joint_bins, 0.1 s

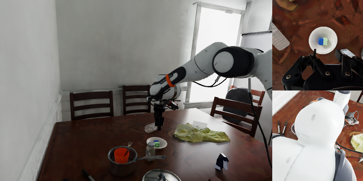R joints -25 37 2 -92 2 130 -70, 639 -283 142, 0 0 -100, -71 71 0, 61. Camera 182 570 602, 59 -77 -22, -79 -62 5

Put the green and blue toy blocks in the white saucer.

128 128 128 128 128 128 128 177
